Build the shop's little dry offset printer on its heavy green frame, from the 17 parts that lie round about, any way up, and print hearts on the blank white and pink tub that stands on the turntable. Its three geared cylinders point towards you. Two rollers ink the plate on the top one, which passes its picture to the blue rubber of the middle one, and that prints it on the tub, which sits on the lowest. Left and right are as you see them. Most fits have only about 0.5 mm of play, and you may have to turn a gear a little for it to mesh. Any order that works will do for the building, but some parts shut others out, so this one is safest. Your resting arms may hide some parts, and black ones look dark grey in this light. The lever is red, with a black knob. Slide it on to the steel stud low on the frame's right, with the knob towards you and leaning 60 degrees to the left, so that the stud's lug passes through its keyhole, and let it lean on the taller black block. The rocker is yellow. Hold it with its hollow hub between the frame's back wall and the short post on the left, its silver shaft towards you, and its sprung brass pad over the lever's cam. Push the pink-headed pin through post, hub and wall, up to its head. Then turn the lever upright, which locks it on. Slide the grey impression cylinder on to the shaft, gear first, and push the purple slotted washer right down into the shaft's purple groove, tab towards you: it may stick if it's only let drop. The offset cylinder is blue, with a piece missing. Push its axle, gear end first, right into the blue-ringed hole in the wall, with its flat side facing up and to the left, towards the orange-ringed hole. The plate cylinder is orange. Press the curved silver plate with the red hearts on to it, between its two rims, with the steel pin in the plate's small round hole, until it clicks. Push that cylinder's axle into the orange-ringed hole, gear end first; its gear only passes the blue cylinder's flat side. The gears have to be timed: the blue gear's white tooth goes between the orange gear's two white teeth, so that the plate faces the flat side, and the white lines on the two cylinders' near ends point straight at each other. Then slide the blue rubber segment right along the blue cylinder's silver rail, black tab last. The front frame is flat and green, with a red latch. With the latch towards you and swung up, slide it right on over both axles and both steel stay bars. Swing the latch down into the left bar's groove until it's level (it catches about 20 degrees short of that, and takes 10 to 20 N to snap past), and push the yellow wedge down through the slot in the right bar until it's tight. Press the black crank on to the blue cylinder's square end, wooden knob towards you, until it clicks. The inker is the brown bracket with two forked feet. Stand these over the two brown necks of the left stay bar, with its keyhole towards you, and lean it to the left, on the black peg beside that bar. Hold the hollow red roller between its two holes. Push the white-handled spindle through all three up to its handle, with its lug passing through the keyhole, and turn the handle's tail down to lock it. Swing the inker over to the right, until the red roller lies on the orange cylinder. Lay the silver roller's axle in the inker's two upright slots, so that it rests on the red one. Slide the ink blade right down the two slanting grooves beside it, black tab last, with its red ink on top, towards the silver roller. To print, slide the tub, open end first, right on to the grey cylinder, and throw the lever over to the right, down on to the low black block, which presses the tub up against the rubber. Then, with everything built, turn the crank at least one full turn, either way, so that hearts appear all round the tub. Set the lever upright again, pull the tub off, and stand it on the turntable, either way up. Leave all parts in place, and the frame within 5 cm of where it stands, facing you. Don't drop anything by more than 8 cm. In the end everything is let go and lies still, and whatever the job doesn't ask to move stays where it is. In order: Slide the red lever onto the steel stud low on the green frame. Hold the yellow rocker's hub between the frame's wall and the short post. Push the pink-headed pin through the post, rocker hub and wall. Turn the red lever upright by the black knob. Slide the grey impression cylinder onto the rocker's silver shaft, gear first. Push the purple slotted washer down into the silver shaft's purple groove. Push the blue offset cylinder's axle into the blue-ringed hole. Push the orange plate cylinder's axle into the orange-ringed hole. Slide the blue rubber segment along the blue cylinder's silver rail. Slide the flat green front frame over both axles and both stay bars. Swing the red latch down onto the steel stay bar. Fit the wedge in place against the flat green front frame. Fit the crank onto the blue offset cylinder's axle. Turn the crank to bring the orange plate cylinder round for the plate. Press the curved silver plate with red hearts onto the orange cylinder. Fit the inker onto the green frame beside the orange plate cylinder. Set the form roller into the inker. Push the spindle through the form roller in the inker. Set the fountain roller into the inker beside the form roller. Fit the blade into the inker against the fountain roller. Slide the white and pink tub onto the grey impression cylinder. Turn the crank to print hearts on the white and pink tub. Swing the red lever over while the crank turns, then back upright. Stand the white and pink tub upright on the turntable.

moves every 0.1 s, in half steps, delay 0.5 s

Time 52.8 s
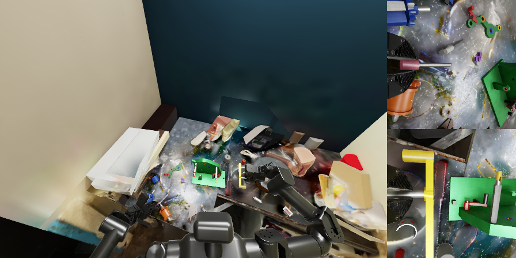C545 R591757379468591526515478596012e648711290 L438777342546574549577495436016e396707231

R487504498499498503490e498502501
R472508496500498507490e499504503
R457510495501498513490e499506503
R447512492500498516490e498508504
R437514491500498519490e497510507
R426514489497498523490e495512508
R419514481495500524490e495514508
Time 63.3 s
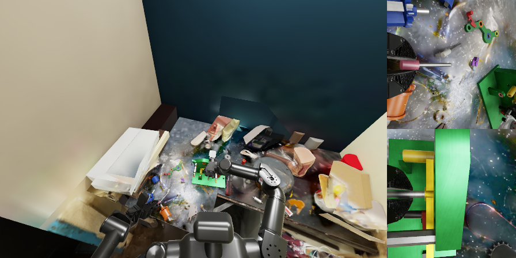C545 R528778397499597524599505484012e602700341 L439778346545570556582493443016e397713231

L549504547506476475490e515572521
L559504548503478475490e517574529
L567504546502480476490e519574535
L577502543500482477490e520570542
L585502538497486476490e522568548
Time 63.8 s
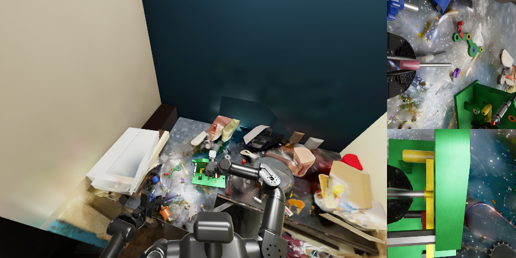C545 R528778397499597524599505484012e602700341 L446780357542558570590483461016e400727233

L594500532496490477490e521564555
L597500526492492479490e521558559
L602500518490496483490e522552564
L600498512490500487490e523546566
L598496504489502490490e523540566
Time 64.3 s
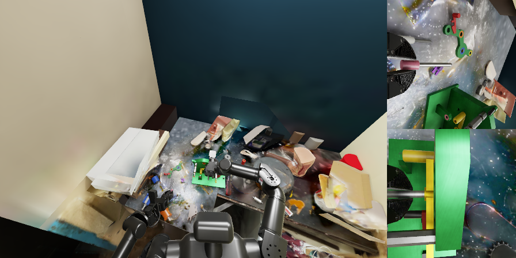C545 R528778397499597524599505484012e602700341 L463782368538550578591464478016e404744242

L594496497489504493490e520532565
L586496493491506496490e518526561
L577496489492506498490e517520555
L566498486491506501490e516514551
L555500486492506502490e513510546
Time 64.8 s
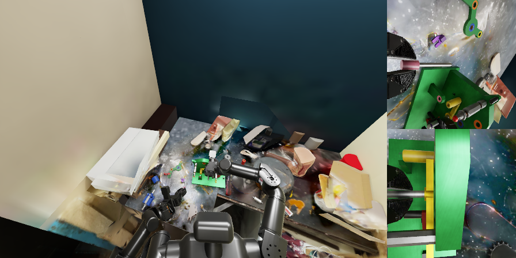C545 R528778397499597524599505484012e602700341 L486783371541552575586451487016e410757257

L544498488497506502490e510506536
L532498490497506502490e508504525
L518498494e505504516
L507498500e501502506
hold
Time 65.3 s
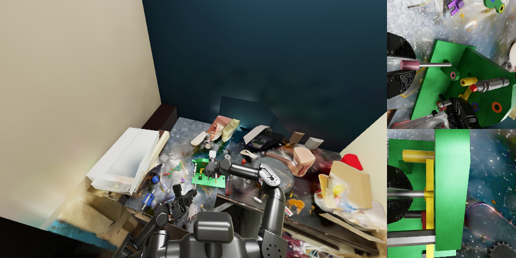C545 R528778397499597524599505484012e602700341 L504783368544559568585449488016e414762269

hold
hold
hold
hold
hold
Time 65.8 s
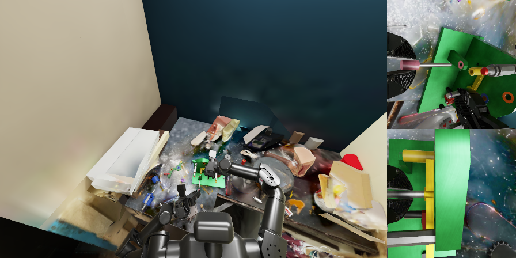C545 R528778397499597524599505484012e602700341 L508783366545560566586450487016e415762274

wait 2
R499498503505500497490
R498498504509498495490
R499500503507500496490
R501502502
R501502502
R501504502
R501506502
R501506502
R501506502
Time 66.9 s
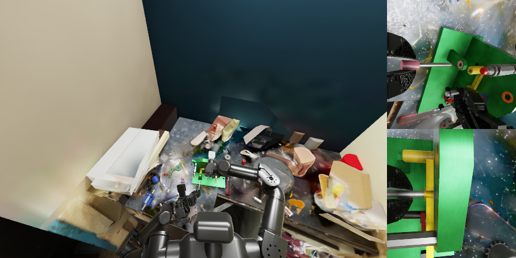C545 R528779397502596527599503485012e602700341 L508783367545560566586450487016e415762274

R501506502
R501508502
R502508503
R502510503
R501510502
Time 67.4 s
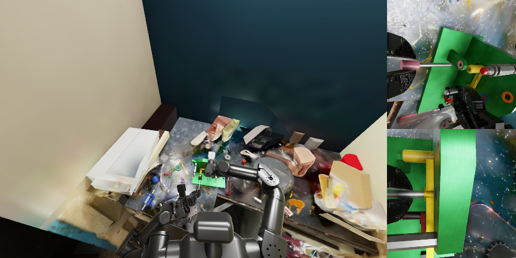C545 R528780397502596528599503485012e601700341 L508783367545560566586450487016e415762274

R503510501
R503510501
R501510502
R501508502
R502506503
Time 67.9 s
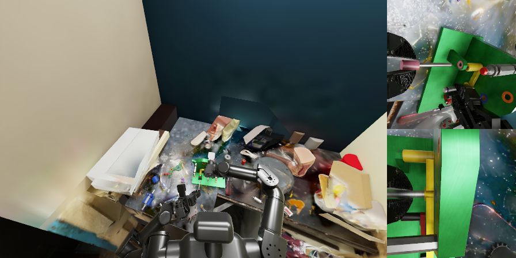C545 R528782397502596528599503485012e601701341 L508783367545560566586450487016e415762274

hold
hold
hold
hold
hold
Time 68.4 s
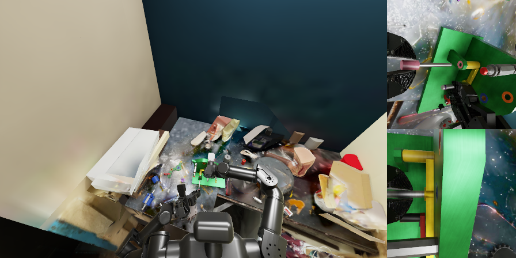C545 R528784397502596528599503485012e601702342 L508783367545560566586450487016e415762274

hold
hold
hold
hold
R501498502501500497490
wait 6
L500498500502498499490
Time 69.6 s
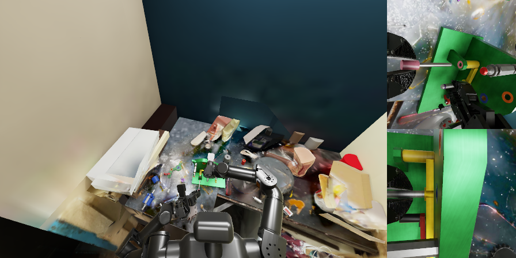C545 R528785397502596528599502485012e600702342 L508783367545560566586450487016e415763274

L501498502
L503500501
L503500505
L503500505
L505500504
L503500505
L503500505
L503500505
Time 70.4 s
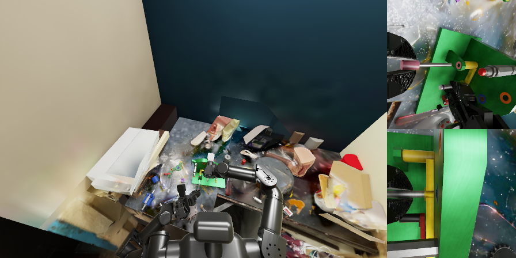C545 R528785397503596528599502485012e600702342 L508783368544559567586450488016e416763274

L503500505
L501502506
L503502505
L503500505
L503500505
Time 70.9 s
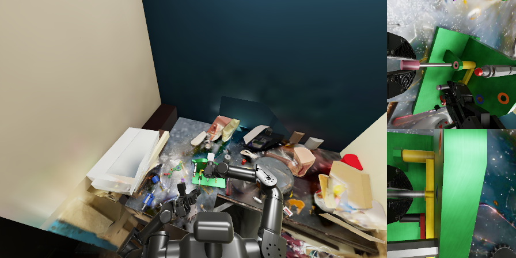C545 R528785397503596528599502485012e600702342 L508783369545559567586450487016e416763276

L500500504
L502500503
L502500503
L502500503
L502502503
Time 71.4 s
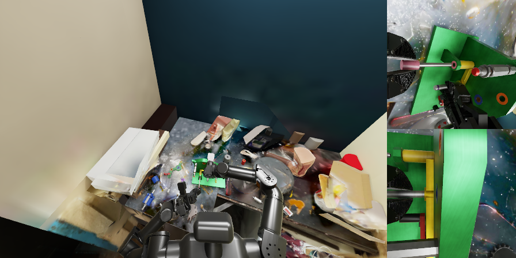C545 R528785397503596528599502485012e600702342 L509783371545559567586450488016e417764277

L503502505
L503500505
L503500505
L502500503
L502502503
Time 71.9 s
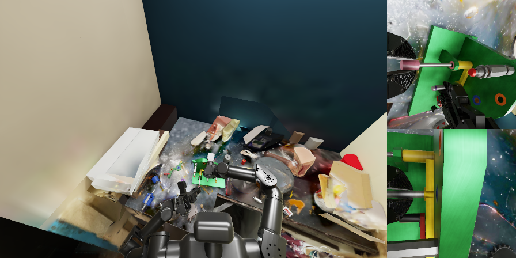C545 R528785397503596528599502485012e600702342 L509783373544559567586450488016e417764278

L500502504
L501502506
L501502506
L501502506
L500502504
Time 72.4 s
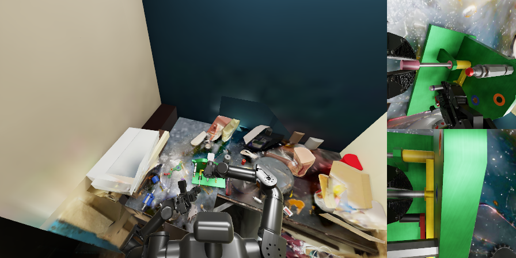C545 R528785397503596528599502485012e600702342 L509783374545559567586450487016e418764279

L500502504
L501502506
L500500500
L500500500
hold
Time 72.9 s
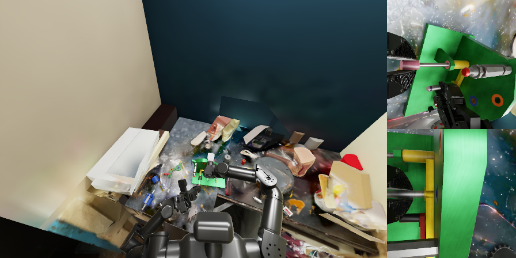C545 R528785397503596528599502485012e600702342 L509783376545559567586450487016e419764281

hold
L498498501498502501490
L497496499496502500490
L496494500496504500490
L496494500
L497496502498502501490
L498496504
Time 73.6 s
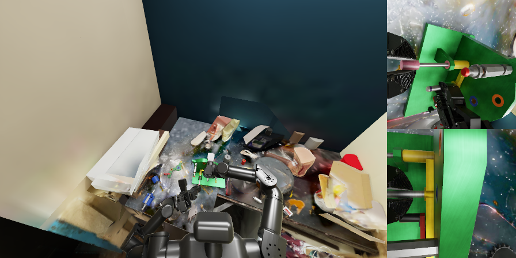C545 R528784397503596528599502485012e600702342 L510783376545560566586450487016e419764282

L499496505
L500498507
L500498507
L500498507
L500498507
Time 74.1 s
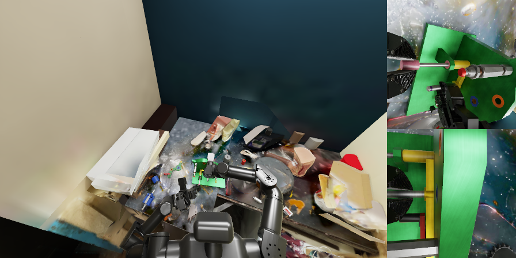C545 R528784397503596528599502485012e600702342 L509782376546562564585450487016e418763284

L501498509
L499498510
L499498510
L501498509
L501498509
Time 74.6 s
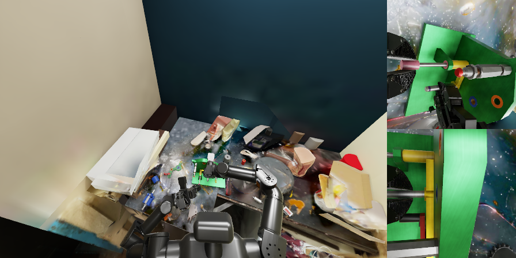C545 R528784397503596528599502485012e600702342 L509782377546562564585450487016e419763285

L501498509
L500498507
L500498507
L501498509
L499498510
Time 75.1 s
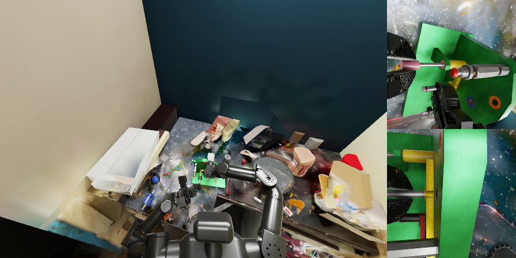C545 R528784397503596528599502485012e600702342 L510782379546562564585450487016e419763286

L501498509
L501498509
L501498509
L500498507
L500498507
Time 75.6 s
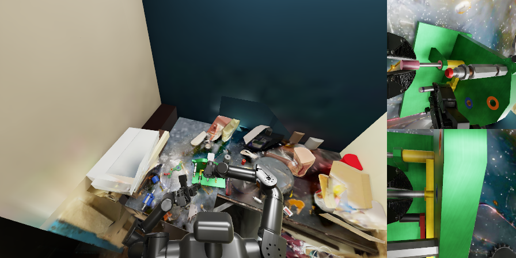C545 R528784397503596528599502485012e600702342 L510782381546562564585450487016e420763288

L500498507
L501498509
L501498509
L501498509
L501498509
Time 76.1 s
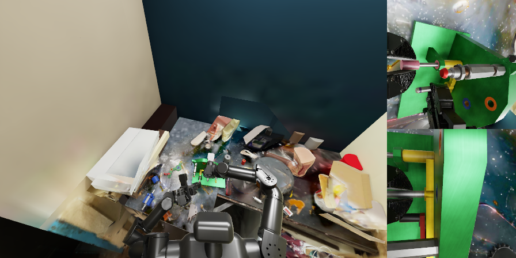C545 R528784397503596528599502485012e600702342 L510782382546562564586450487016e421763289

L501498509
L501498509
L501498509
L501498509
L501498509
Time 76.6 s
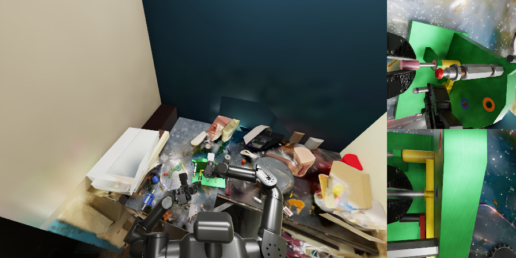C545 R528784397503596528599502485012e600702342 L510782384546562564586450487016e421763290

L501498509
L501498509
L501498509
L501498509
L500498507
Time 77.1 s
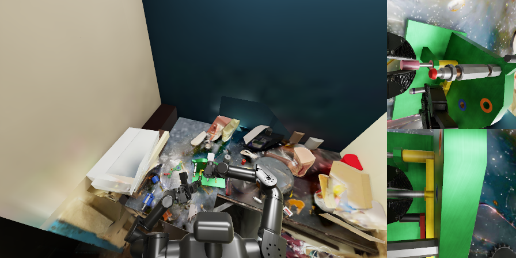C545 R528784397503596528599502485012e600702342 L510782386546562564586450487016e422763291

L500498507
L500498507
L501498509
L501498509
L501498509
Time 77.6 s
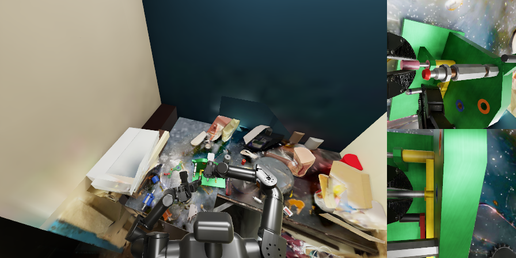C545 R528784397503596528599502485012e600702342 L511782387546562564586450487016e423763293

L501498509
L501498509
L501498509
L501498509
L501498509
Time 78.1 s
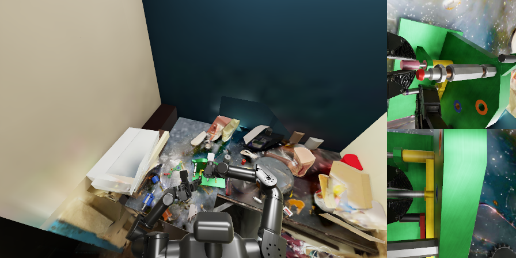C545 R528784397503596528599502485012e600702342 L511782389546562564586450487016e423763294

L501498509
L500498507
L500498507
L500498507
L501498509
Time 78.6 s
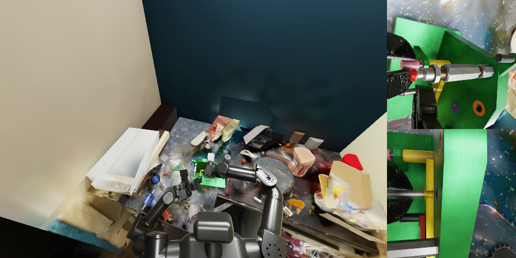C545 R528784397503596528599502485012e600702342 L511782390546562564586450487016e424763295

L501498509
L500500500
L500500500
hold
hold
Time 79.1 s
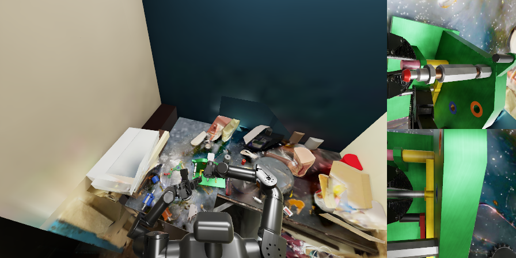C545 R528784398503596528599502485012e600702342 L511782392546562563586450487016e424763296

hold
L499498503
L499498505
L500498507
L499498510
L500500500
L500500500
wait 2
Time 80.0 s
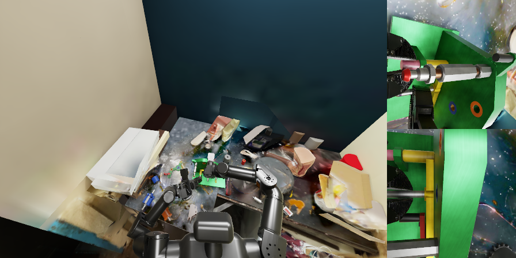C545 R528784398503596528599502484012e600702342 L512782392546562563586450487015e424763296

hold
R500502500500500500516 L500500500500500500522
R500502500500500500516 L500500500500500500522
R499502498500498500514 L500500500500500500518
R501504497500498500506 L500500500500502500507
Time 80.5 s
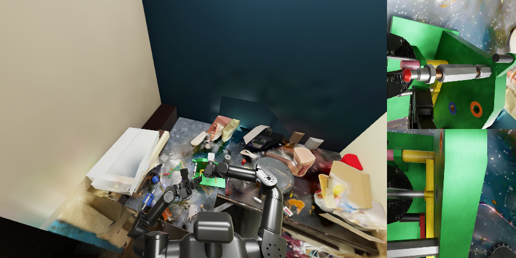C545 R528784398503596528599502484012e600702342 L512782392546562564585450487015e425763297

R501504497
R501504497
R501504497
R501504497
hold
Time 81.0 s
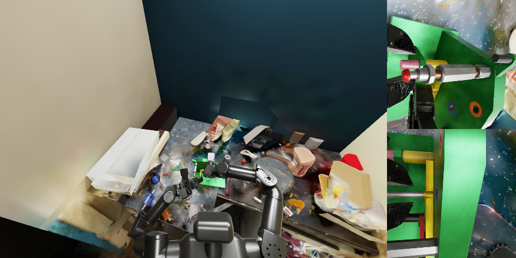C545 R528784398503596528599502485026e600702342 L512782392546562564585450487035e424763296

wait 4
L490488487
L482474474
L463460457500506500500
L449452446500514500500
L434444444498516501500
L433438438496516500500
L428436438495512499500
L428438438492508498500
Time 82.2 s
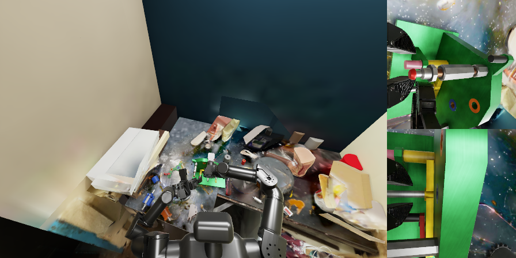C545 R528784398502596528599502485026e601702342 L508778387548562562585449485035e418759294

L427442436488504500500
L427442436487502501500
L458468465494500501500
L486492492
L502504496
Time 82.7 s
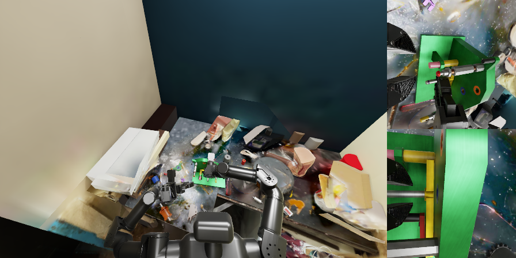C545 R528784398502596528599502485026e601702342 L491762371557564551581446477035e401744285

hold
hold
R500480496
R498460489
R490436476500502504500
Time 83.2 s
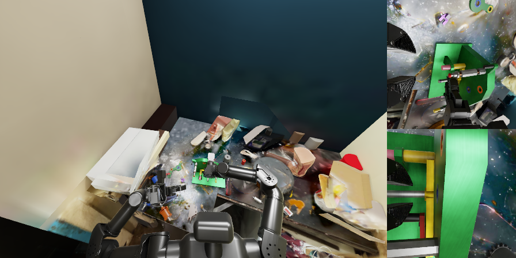C545 R528784398502596528599502485026e601701341 L482754363557567547581445479035e393732277

R484428461501502509500
R481454465500502512500
R482484474500502512500
R485500474500502512500
R484502473500502512500
R485500474499502510500
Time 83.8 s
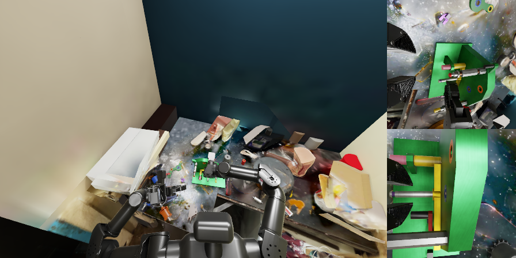C545 R527775392500596527599504484026e603699340 L482755363558567547581445479035e393732277

R483500475497502511500
R485500479499502510500
R486506480500502512500
R483510480499502514500
R485512479499504514500
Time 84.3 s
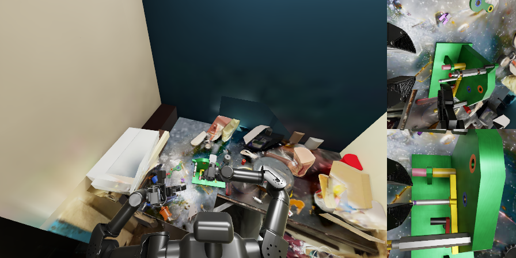C545 R522773385491596527597514483026e608700338 L482755363558567547581445479035e393732277

R483512480499504514500e517536490
R483512480499504514500e517538490
R488510484497502511500
R488508484500502512500
R485510486500506516500
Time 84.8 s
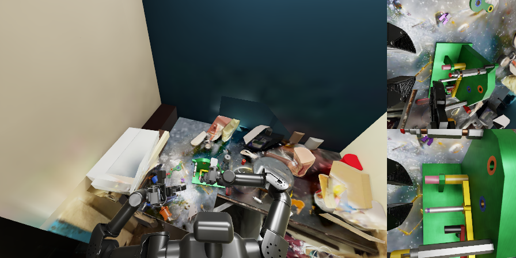C545 R518775380481594527595525480026e612703337 L482755363558567547581445479035e393732277

R483514480500506519500
R483514480500506519500e519538482
R492510486499502510500e512530488
R489510486499504514500
R486510488503508521500
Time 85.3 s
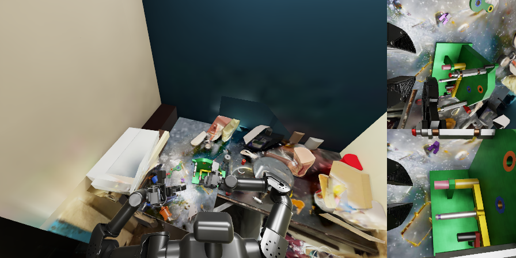C545 R514778376470591528590536478026e615710334 L482755363558567547581445479035e393732277

R488518479502508522500
R488520479502510527500
R489520481503514533500
R497522483503514533500
R503522486505514532500
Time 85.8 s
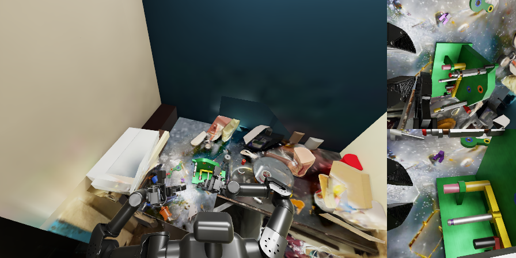C545 R510780373457585531582551474026e620718329 L482755363558567547581445479035e393732277

R512518497509516530500
R521518499509516530500
R526514505509516527500
R532514507508514521500
R526512505506512518500
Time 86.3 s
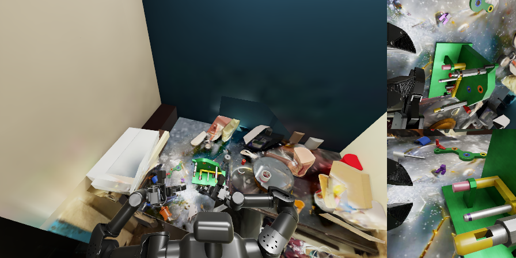C545 R507783370438567542561574471026e627726320 L482755363558567547581445479035e393732277

R527510510506512515500
R529508513508510514500
R532508514507510512500
R532508514507510512500
R531504512508510509500
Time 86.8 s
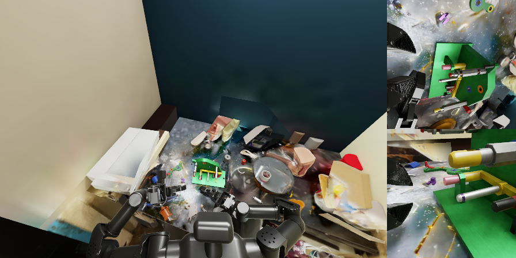C545 R512784372431547555537588472026e633732310 L482755363558567547581445479035e393732277

R532506514507508508500
R530504515508508509500
R533504515508510509500
R533504515507508508500
R522504510505506504500
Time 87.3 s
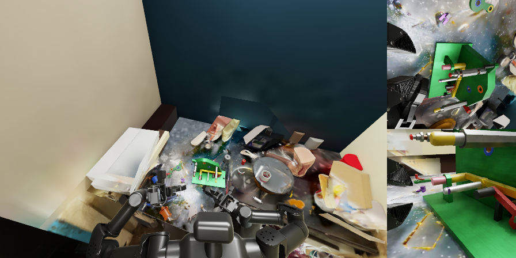C545 R519785375431533564524594477026e636734304 L482755363558567547581445479035e393732277

R522502513505506504500
R524500513508506505500
R531502517508506505500
R531502517508506505500
R531502517508508505500
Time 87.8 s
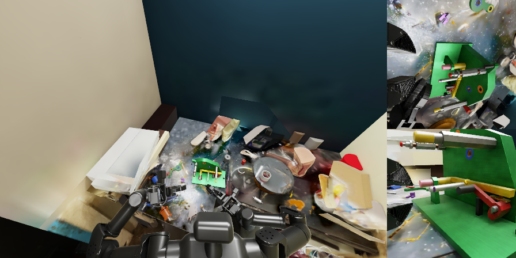C545 R525785378433524570516597482026e638734300 L482755363558567547581445479035e393732277

R528502516506508506500
R524502513505506504500
R523500514505504504500
R520502514505504504500
R519502517505504501500
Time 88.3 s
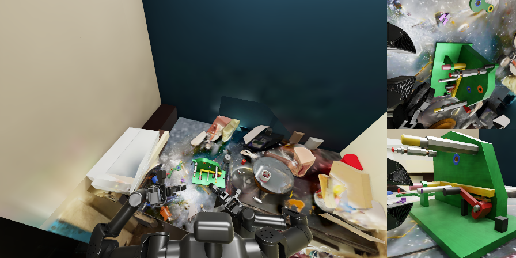C545 R531784381435514575509599489026e638734298 L482755363558567547581445479035e393732277

R517502513
R514500512504502502500
R514498512504504502500
R513502511
R511500510504502502500
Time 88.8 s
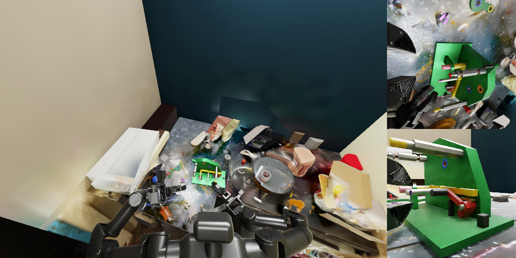C545 R536784383437508577505600493026e639735297 L482755363558567547581445479035e393732277

R511500510
R510502508503502501500
R508498509
R508500509501502502500
R510498508503504501500
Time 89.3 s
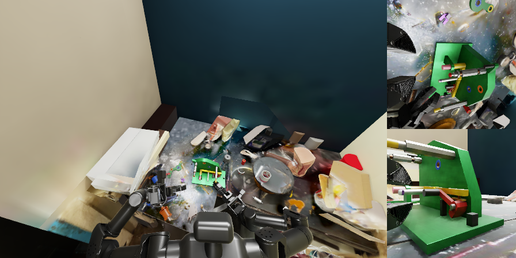C545 R539784385438505579503600496026e639735297 L482755363558567547581445479035e393732277

R510500508503502501500
R507500508502502503500
R508500509
R507500508503502501500
R510498508
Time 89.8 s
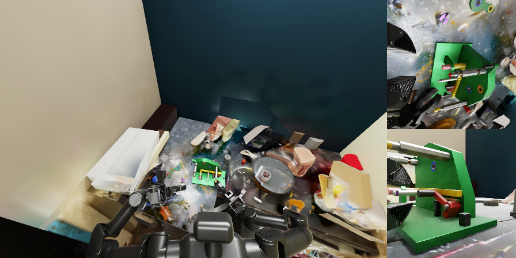C545 R541784387440503580502600498026e639735297 L482755363558567547581445479035e393732277

R507500508
R503498505
R503498505
R502498503
R502498503
